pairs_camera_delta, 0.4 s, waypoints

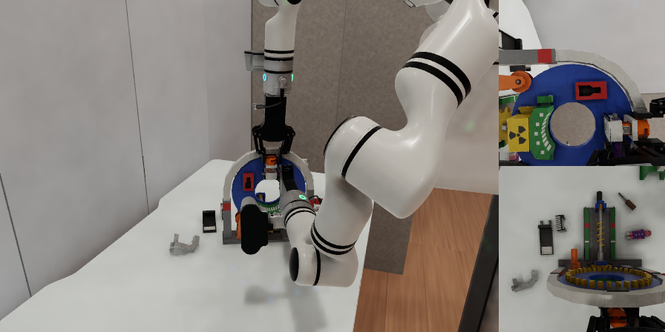R 49 -19 843, -3 92 39, 100 0 8, 30. L 72 18 853, -8 -38 92, -1 -92 -38, 17. Camera 515, 0 -93 -37

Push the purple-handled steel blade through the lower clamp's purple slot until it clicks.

R: position x=-1 y=-6 z=-2 rotation rx=-0.1 ry=+0.0 rz=+0.1 grip=-1 | L: position x=+3 y=+1 z=-6 rotation rx=+0.1 ry=+0.4 rz=+0.1 grip=-1
